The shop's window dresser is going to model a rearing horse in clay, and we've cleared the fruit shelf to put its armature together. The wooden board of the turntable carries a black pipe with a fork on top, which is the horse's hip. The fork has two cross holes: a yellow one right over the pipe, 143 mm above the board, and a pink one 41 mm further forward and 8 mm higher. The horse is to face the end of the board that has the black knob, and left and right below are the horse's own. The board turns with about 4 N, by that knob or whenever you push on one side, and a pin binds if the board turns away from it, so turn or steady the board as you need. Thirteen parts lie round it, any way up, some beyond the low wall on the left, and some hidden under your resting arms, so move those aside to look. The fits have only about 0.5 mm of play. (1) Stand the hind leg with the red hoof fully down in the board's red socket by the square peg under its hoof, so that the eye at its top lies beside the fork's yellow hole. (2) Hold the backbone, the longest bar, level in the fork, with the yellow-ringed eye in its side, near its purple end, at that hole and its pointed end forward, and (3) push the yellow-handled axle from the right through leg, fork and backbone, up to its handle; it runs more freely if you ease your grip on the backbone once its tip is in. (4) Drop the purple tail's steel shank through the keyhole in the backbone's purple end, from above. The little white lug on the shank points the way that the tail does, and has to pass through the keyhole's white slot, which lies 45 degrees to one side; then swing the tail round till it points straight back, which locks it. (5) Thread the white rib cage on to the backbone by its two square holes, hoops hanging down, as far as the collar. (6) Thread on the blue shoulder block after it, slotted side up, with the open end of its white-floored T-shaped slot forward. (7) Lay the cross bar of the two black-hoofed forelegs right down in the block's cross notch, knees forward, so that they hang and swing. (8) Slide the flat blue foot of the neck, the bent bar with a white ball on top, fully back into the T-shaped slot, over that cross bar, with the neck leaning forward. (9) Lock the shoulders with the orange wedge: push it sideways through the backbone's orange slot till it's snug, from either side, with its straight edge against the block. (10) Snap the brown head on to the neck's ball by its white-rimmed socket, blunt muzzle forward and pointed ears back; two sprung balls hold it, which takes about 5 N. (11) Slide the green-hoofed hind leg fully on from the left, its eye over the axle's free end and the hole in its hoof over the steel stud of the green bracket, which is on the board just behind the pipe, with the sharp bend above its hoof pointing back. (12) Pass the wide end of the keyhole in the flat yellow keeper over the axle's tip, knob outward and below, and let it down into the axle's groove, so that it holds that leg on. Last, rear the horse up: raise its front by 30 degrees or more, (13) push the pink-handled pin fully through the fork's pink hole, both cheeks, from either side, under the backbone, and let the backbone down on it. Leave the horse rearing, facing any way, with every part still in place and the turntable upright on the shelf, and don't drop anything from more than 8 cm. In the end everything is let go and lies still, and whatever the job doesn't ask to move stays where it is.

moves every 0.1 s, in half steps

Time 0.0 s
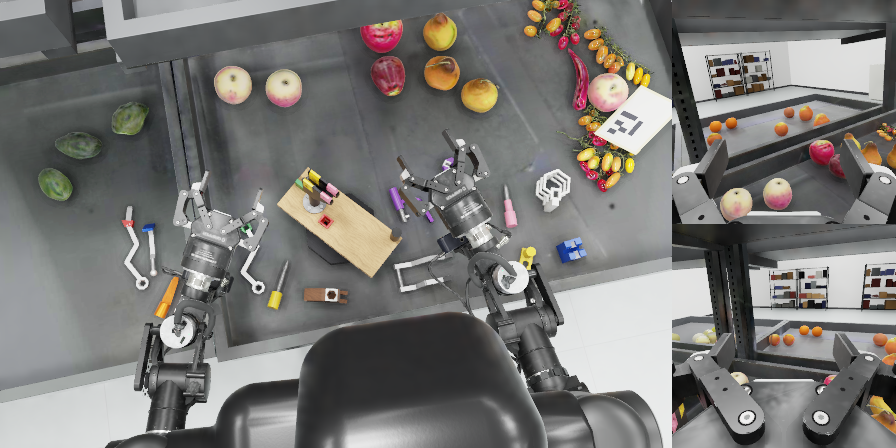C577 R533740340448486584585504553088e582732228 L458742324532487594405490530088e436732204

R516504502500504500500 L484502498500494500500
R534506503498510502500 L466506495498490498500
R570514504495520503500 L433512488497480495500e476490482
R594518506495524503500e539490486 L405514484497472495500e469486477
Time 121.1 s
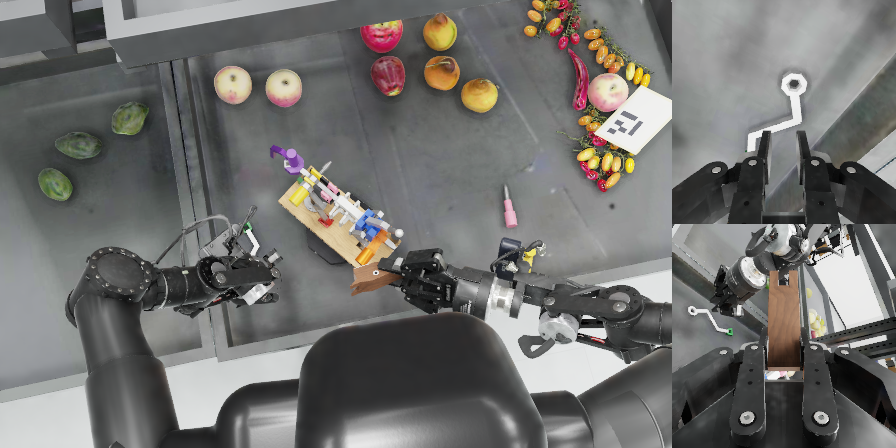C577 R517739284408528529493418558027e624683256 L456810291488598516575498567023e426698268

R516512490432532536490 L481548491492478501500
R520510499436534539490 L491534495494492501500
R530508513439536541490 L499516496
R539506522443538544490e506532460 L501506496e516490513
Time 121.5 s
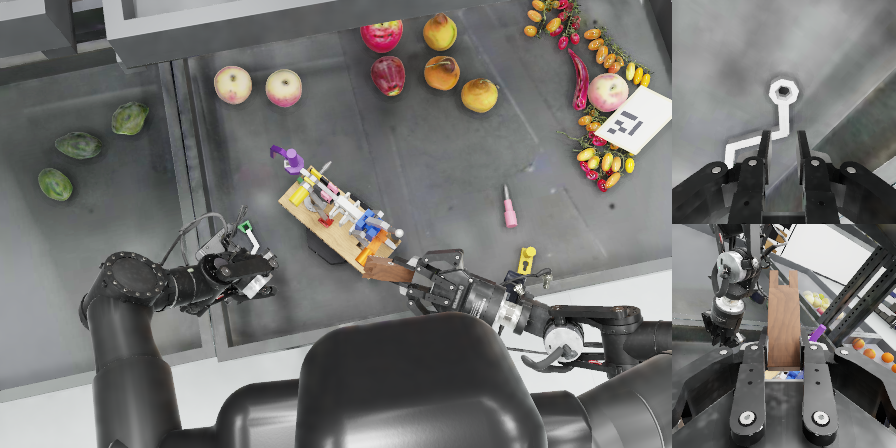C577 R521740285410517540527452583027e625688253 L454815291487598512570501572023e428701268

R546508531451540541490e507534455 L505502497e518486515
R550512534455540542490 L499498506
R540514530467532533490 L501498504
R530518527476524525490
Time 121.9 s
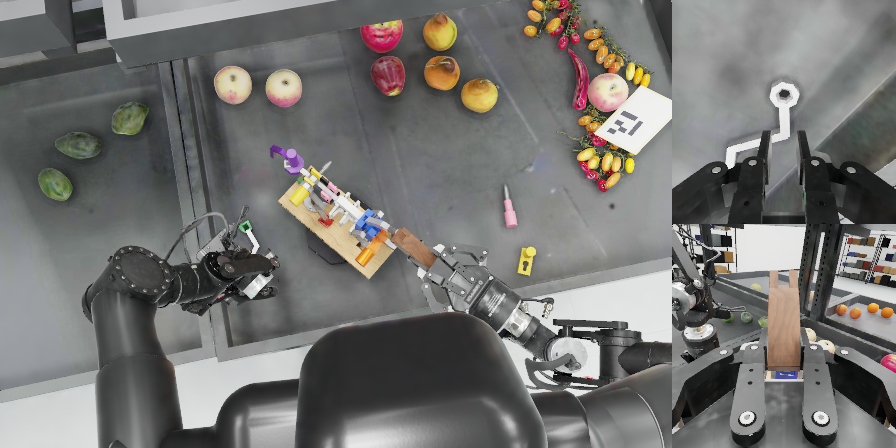C577 R531741293421507561561494579027e625694246 L454815291487599511570501572023e431700270

R514516516488512514490e496526475 Le515488510
R501516506495504505490e498522471 Le516486513
R501510504 L499498506
R500506500
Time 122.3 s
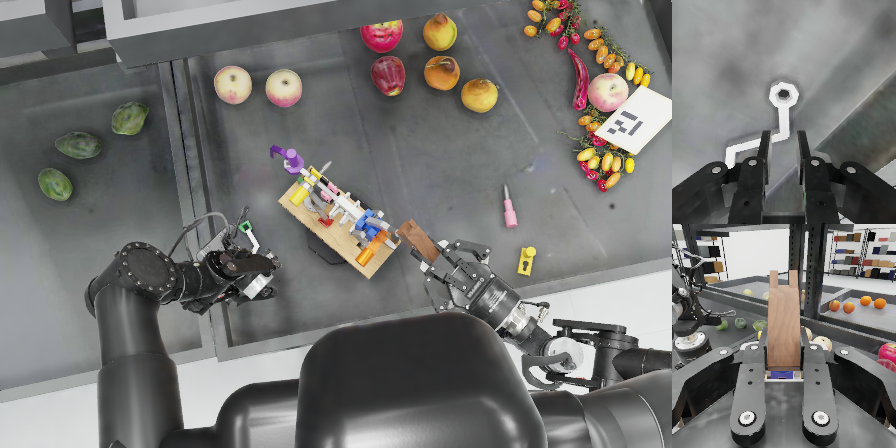C577 R532743295423505564564500577027e624697243 L454816291487598511570501571023e432698271

R498504498
R498504498
R498504498
hold
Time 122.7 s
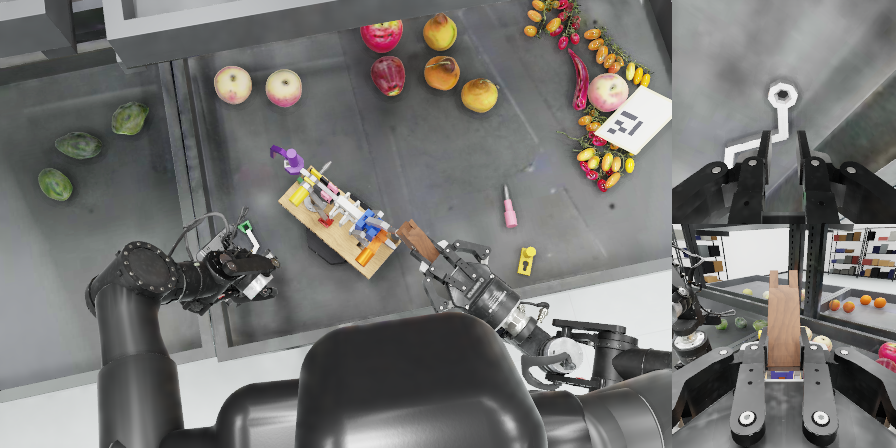C577 R532743295424505564564500577027e624698243 L454816290487599511570501572023e432698271

hold
hold
hold
R500502498
R500504498
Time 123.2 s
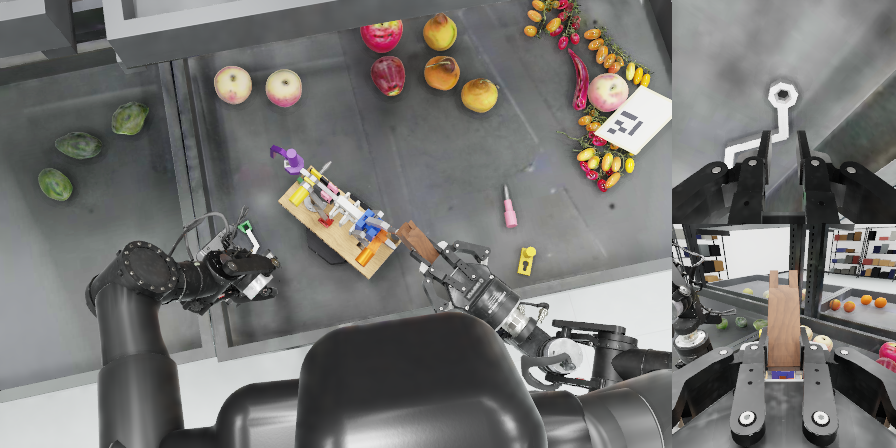C577 R532744295423506564564500577027e624698243 L454816290487599511570501572023e432698271

R498508500
R496510499502502500490e495520479
R494512501e491524476
R493520505
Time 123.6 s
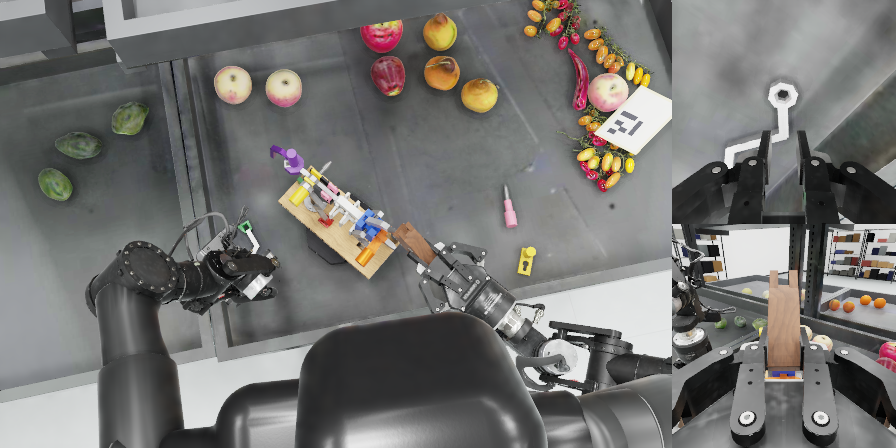C577 R531745295424505564565499576027e623701240 L454816290487599511570501572023e432698271

R493518507
R493516507
R493510507
R495504505
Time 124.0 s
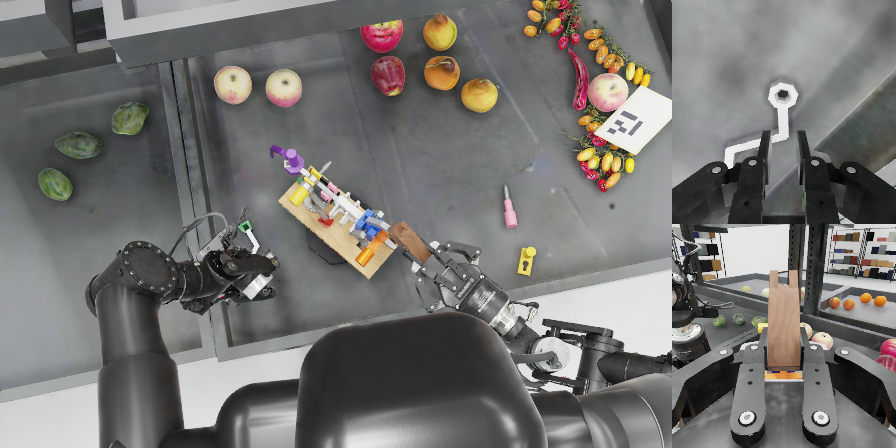C577 R530749296424505565565499576027e621704240 L454816290487599511570501572023e432698271

Re498508490
Re498506488
hold
hold
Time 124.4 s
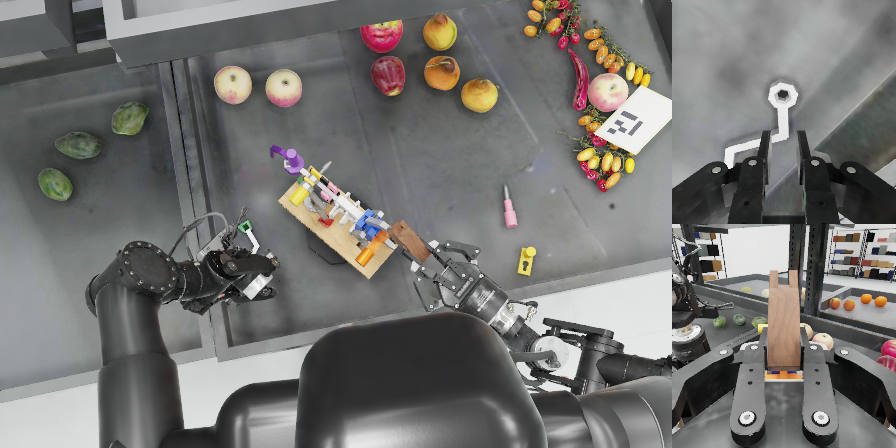C577 R529749296424505565565499576027e621705239 L454816290487599511570501572023e432698271

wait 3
R500502502
R498502502
R493504503
R491506507
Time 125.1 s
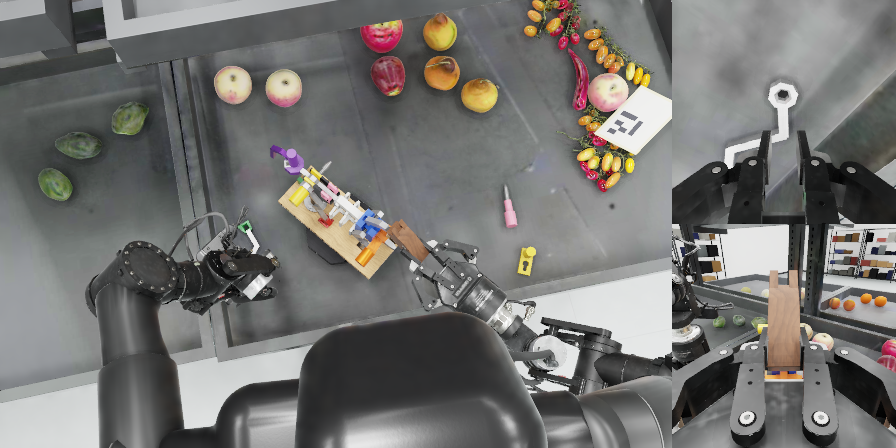C577 R529749297424505565565500576027e620706239 L454816290487599511570501572023e432698271

R491508507
R493512507
R493508505
R495504503
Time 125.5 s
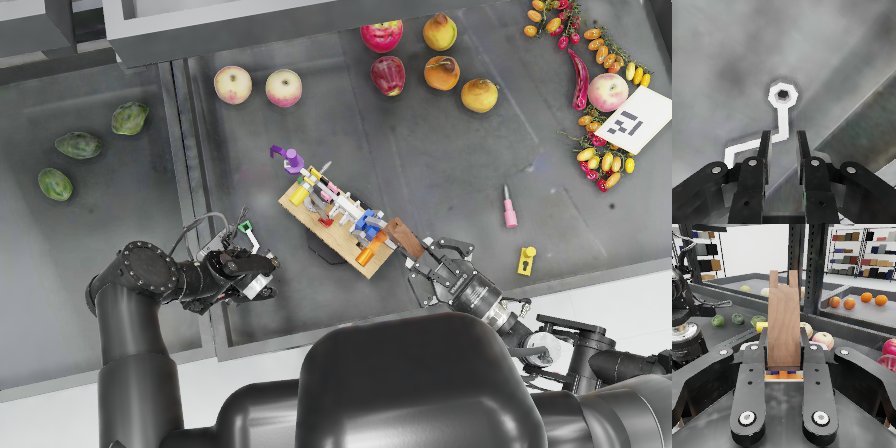C577 R527751298424505565565499576027e619707240 L454816290487599511570501572023e432698271

Re500504490
Re500504490
hold
hold
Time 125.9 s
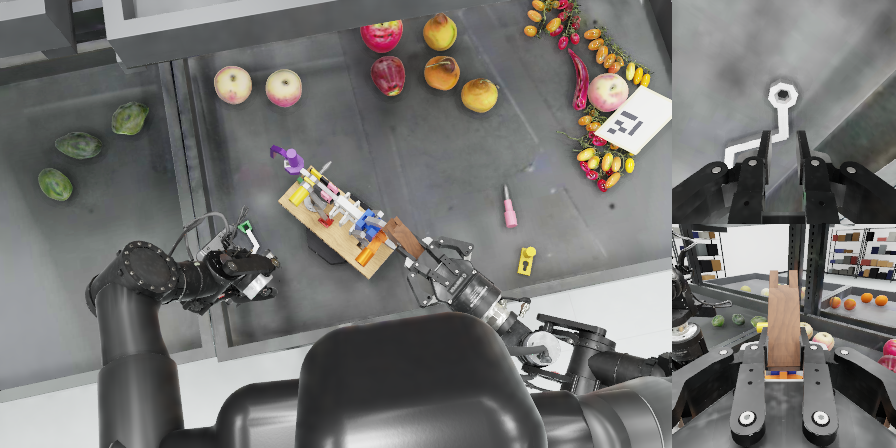C577 R527751298424505565565499576027e619708239 L454816290487599511570501572023e432698271

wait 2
R500500500500500498514 L500508500
R500500500500500498509 L498514502
R500500500500500500507 L496528497
L494538497
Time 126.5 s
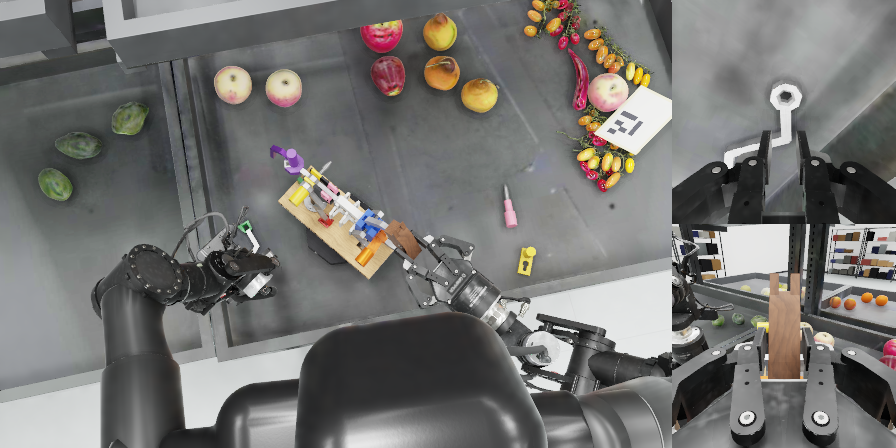C577 R527751298424505565565499576035e619708239 L454819292487598511570501572023e434701270

L494538497
L494536499
L496524497
L497516495
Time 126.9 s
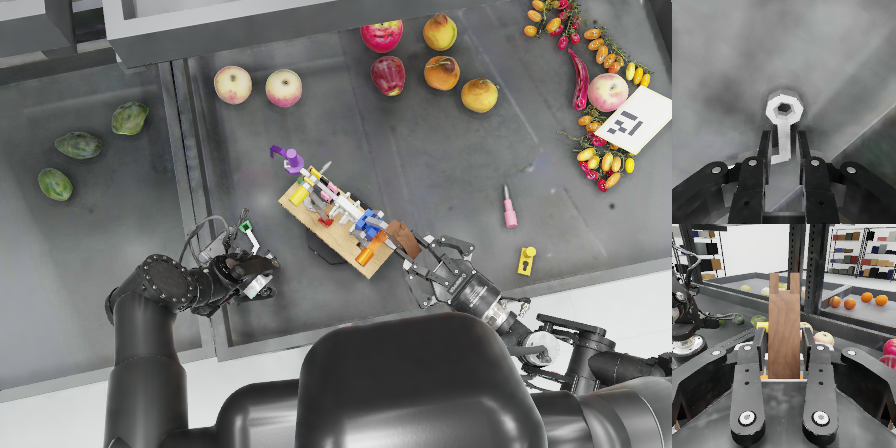C577 R527751298424505565565499576035e619708239 L453825292487598511570501572023e436706268

L498508498500500500477
L499504496500500500477
L501502496500500500489
L499502496500500500491
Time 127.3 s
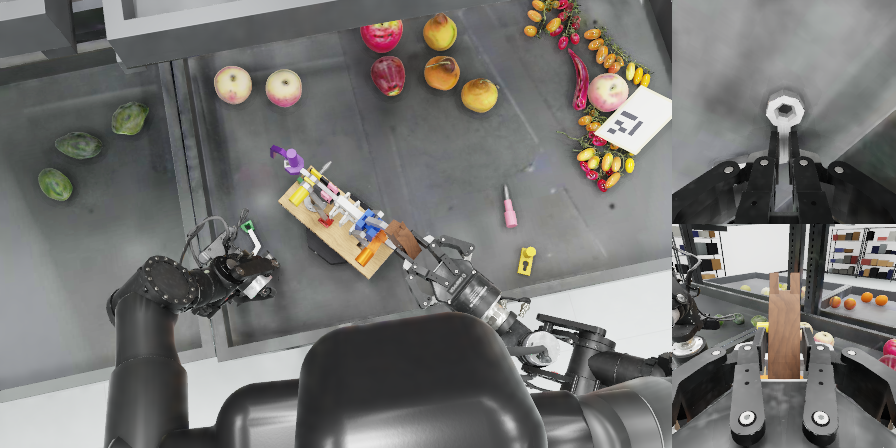C577 R527751298424505565565499576035e619708239 L453825292487598512570501572010e437706267

L499502496498500500491
L499502496498500500491
hold
hold
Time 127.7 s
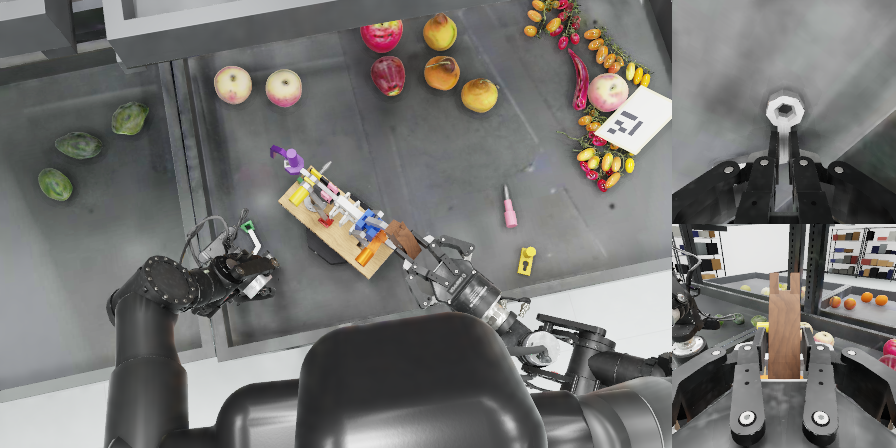C577 R527751298424505565565499576035e619708239 L453825292487599511570501572010e436706268

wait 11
R505498495 L501492496
R510498489 L501484496
R523502481500502498500 L501460506503498496491
R534506477499502496500 L502442514505494493491
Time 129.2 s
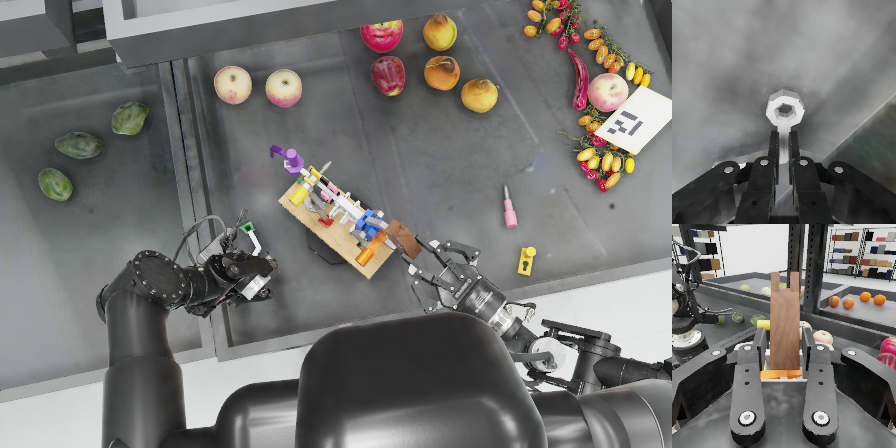C577 R530751295424506565565499576035e621706237 L453820291489599511569500572010e432701268

R541528480492504489500 L505416533513488478491
R544548488487506482500 L509398548519482464491
R535580507480508473500 L506382566525472451491
R524602526477512466500 L511376574529466442491
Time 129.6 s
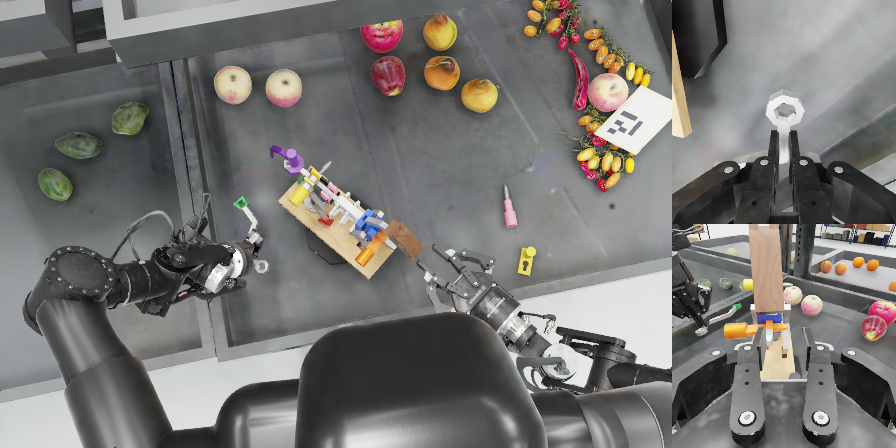C577 R538764295431526567569497572035e622704236 L457799301516595526553470579010e414688265

R500612538472512468500e474538510 L509374578530464438491
R485616544468514471500e457552518 L509374578530464438491
R473604545471512477500 L507376576530464438491
R466594539474510482500 L507376576530464438491
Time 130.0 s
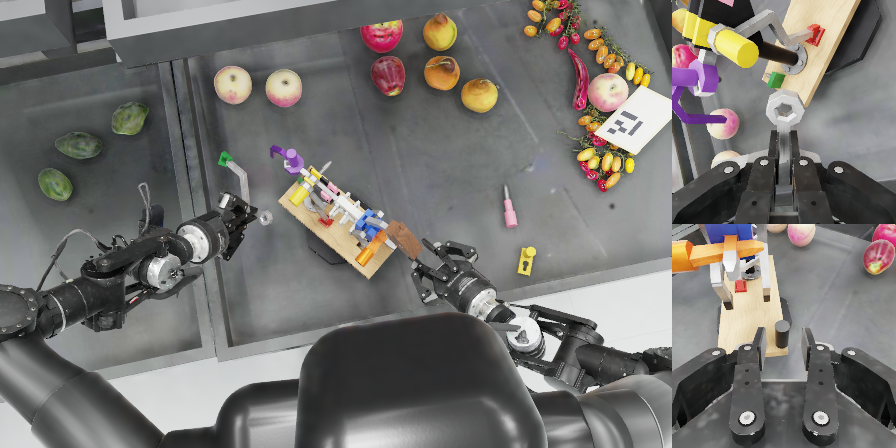C577 R536788303445554564575498566035e614713241 L461772318546571553509437577010e399682253

R464574537479506489500 L505378574530464438491
R464558535487504494500 L507380572530466438491
R473540532495502495500 L509382572530466438491
R474528526 L507380574530466438491e505546482
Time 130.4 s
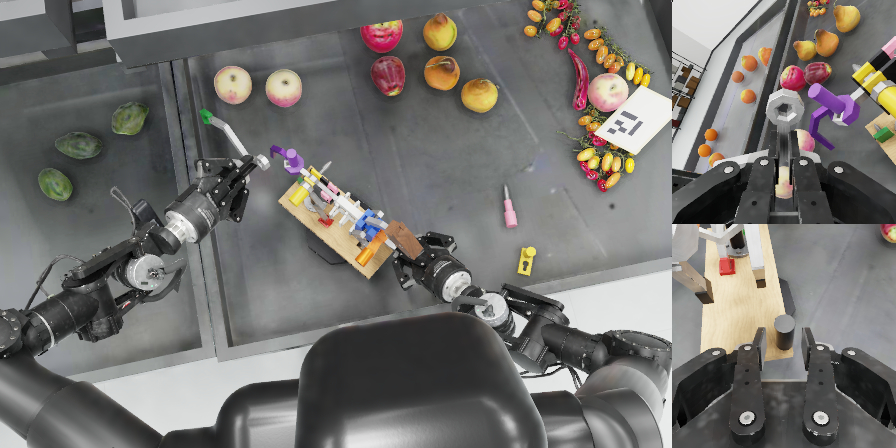C577 R530800309450562560577500564035e604720246 L463746334554531578459428557010e396686247

R483518520 L511396562525470443491e512552490
R490510515 L510410554522474451491
R495504507 L509438538515482466491
R497500504 L506458525509488477491
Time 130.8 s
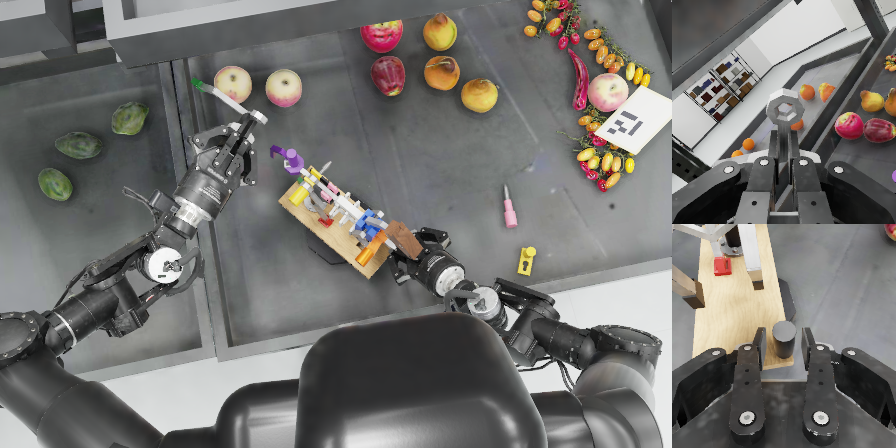C577 R528802311450562560577500564035e601721248 L464729344545504589431439538010e399694247

L502482510504494488491
L502494502e503514492
Le500512490
hold
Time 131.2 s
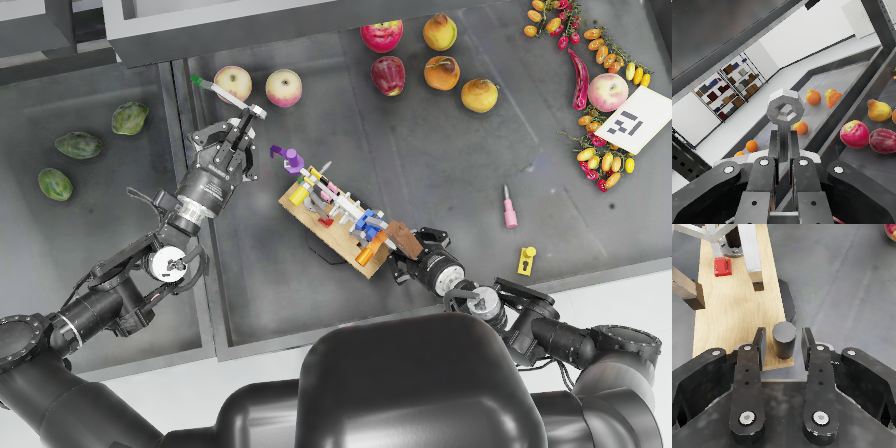C577 R528802311450562560577500564035e601721248 L464727345544501590428441536010e400696246

hold
R500500500500500500481
R500500500500500500480
R500500500500500500487
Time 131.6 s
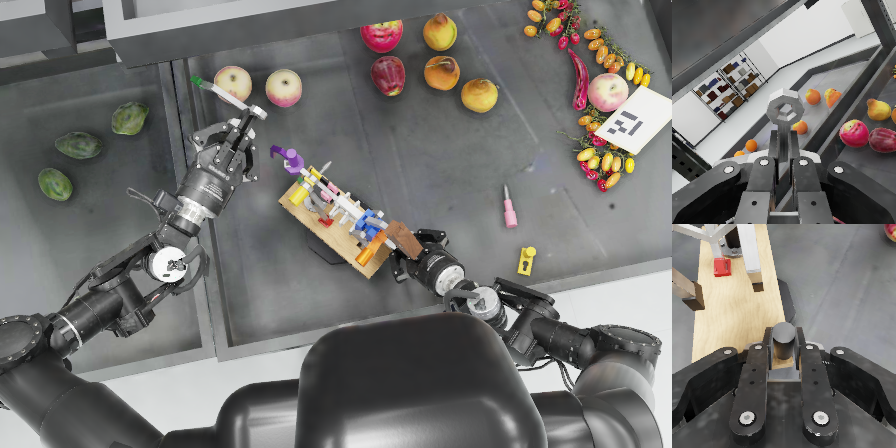C577 R528802311450562560577500564021e601721248 L464727345544501590428441536010e400696246

R500500500500500500495
R500500500500500500495
R500500500500500500495
R497500493500498500506
R494500487500496500500
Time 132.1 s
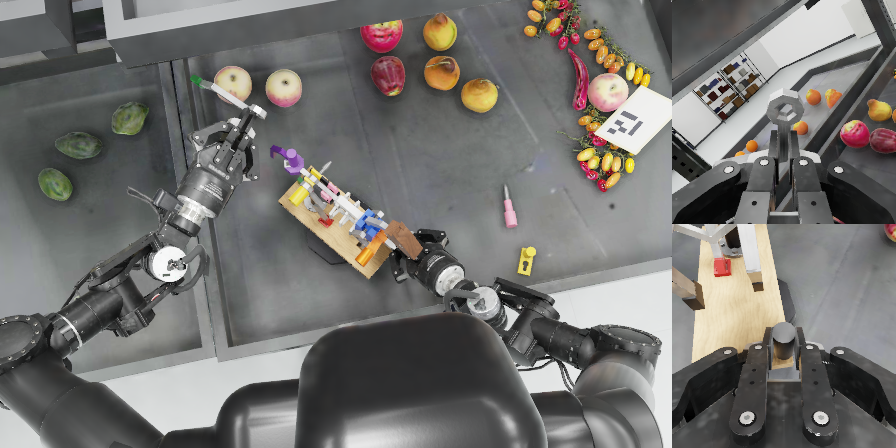C577 R528802311450562560577500564021e601721248 L464727345544501590428441536010e400696246

R486500470500492500514
R478500456500488502500
R468500445500482502496
R461500439498480500489
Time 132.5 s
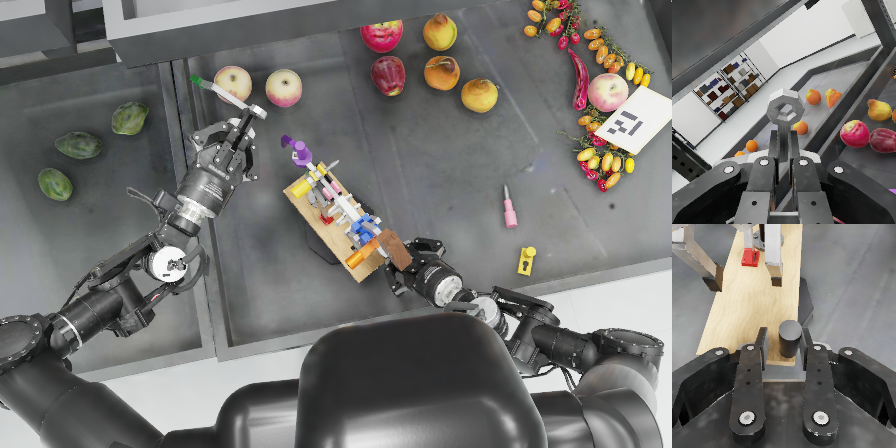C577 R525802304445562556571498571028e602721247 L464727345544501590428441536010e400696246

R446500439498478502491
R441500447498478502500
R438500456498478502500
R435498462498478502500
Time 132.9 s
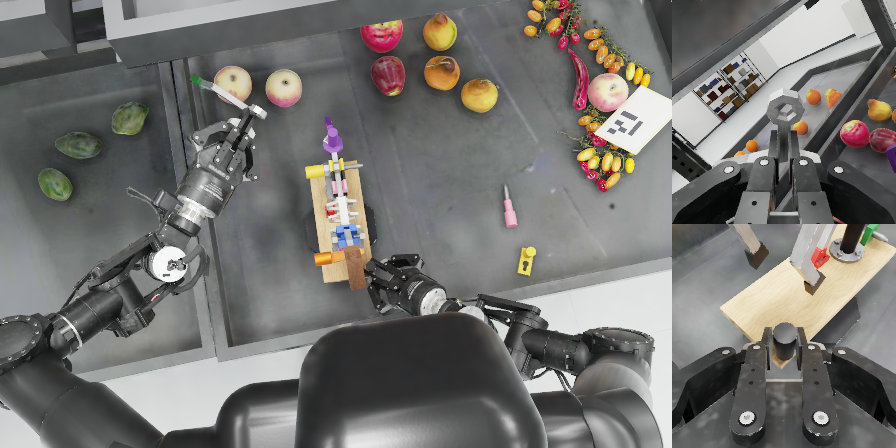C577 R514802295437562547560500580023e599722248 L464727345544501590428441536010e400696246

R432498470500478502495
R431500477500480502495
R429500485500482500492
R430500492500484500493
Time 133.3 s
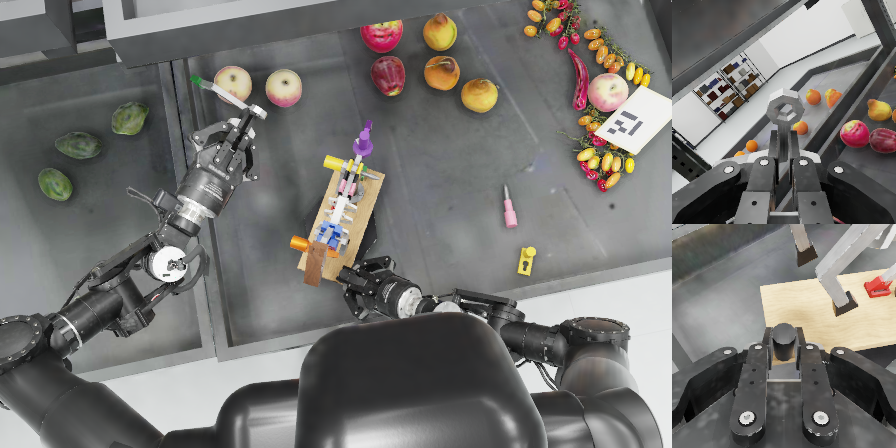C577 R500802292431562539549500587021e592724252 L464727345544501590428441536010e400696246

R437500501500488500493
R447500506498490500490
R463500505498494500490
R477500505500496500504
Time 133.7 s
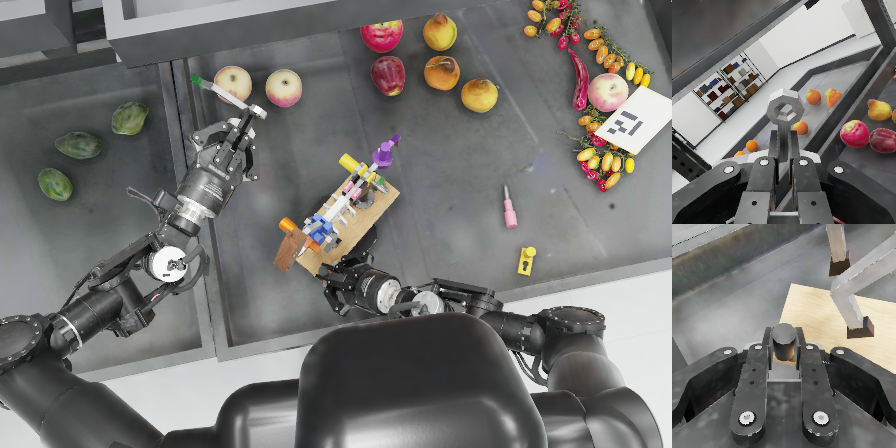C577 R491802293429562535544500590021e585725255 L464727345544501590428441536010e400696246

R488500502
R494500499500500500490
hold
R498500498500500500504
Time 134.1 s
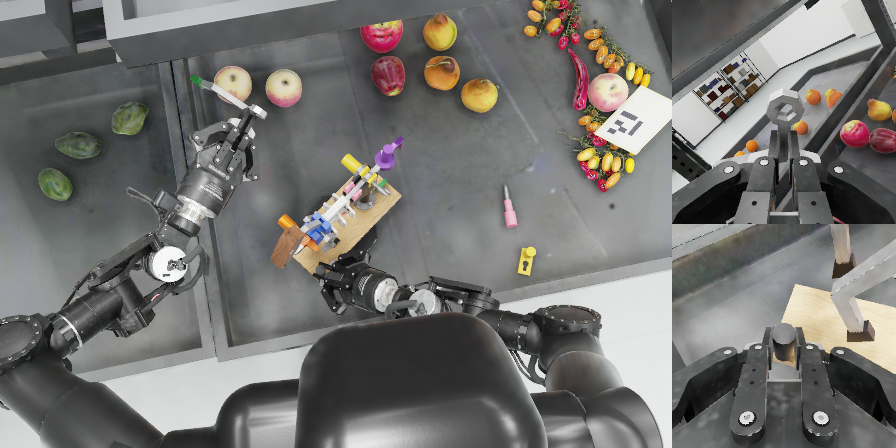C577 R490802293429562535544500590021e584725255 L464727345544501590428441536010e400696246

hold
R498500498500500500490
R500500498500500500514
R500500498500500500512
